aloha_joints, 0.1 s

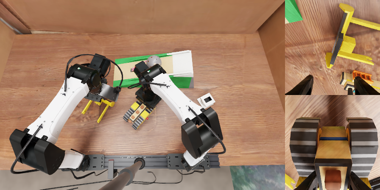R joints 32 106 85 -76 -15 73, 258 -45 114, -19 16 -97, -67 -74 0, 31. L joints -21 95 82 -72 -11 84, 307 170 157, 15 15 -98, -96 26 -10, 45. Camera 53 -33 850, 33 0 -95, -1 -100 0
[-0.374, 1.656, 1.425, -1.260, -0.200, 1.461, 0.52, 0.551, 1.849, 1.486, -1.322, -0.257, 1.271, 0.35]

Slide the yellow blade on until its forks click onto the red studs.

[-0.403, 1.688, 1.422, -1.254, -0.260, 1.618, 0.52, 0.550, 1.839, 1.496, -1.326, -0.266, 1.264, 0.00]
